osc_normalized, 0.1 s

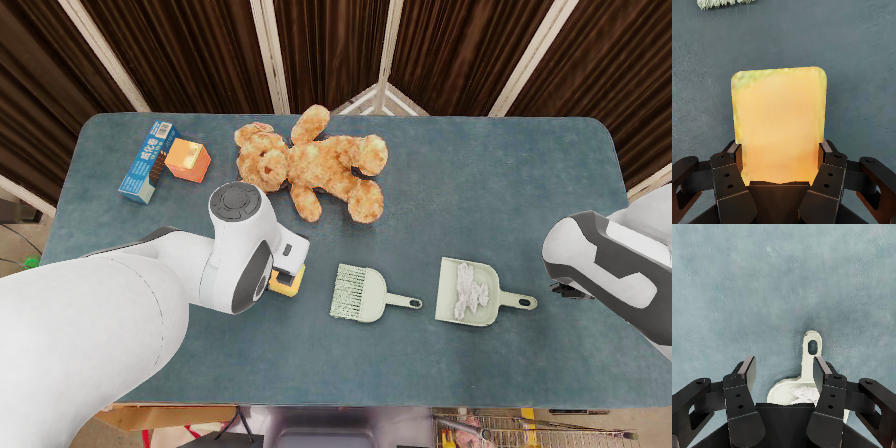R 449 -423 129, 0 2 -100, -99 12 0, 52. L 430 146 60, -3 0 -100, -96 28 3, 57. Camera 228 -1 863, 37 2 -93, 7 -100 0

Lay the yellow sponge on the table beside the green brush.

[0.000, 0.000, 0.000, 0.000, 0.000, 0.000, -0.22, -0.031, -0.031, -0.047, 0.000, 0.000, 0.000, 0.58]
